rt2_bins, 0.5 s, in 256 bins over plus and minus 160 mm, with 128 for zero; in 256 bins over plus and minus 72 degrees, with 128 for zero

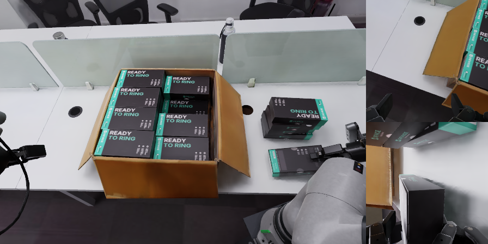R 175 -540 62, 30 80 -51, -18 -48 -86, 67. L 351 351 377, 47 -1 -88, -2 -100 0, 89. Camera 1 2 859, 54 -12 -83, -31 -95 -6

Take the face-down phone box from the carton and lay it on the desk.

0 121 107 128 128 128 128 66 128 128 128 128 128 128 0
